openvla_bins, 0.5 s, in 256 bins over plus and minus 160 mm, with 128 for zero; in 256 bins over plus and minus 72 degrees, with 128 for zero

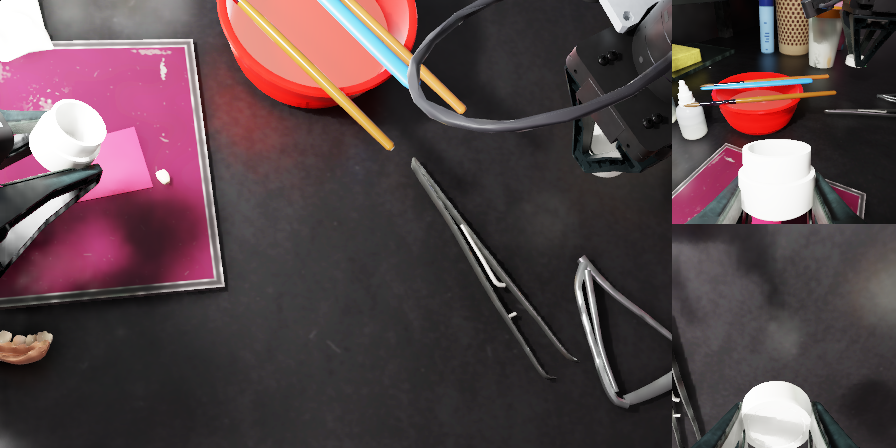R 152 -48 786, -24 38 89, 81 -42 40, 33. L -136 -34 696, 78 -38 50, 56 79 -27, 31. Camera 713, 20 -41 -89

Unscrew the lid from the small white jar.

127 131 145 128 128 128 55 113 122 136 128 126 125 49
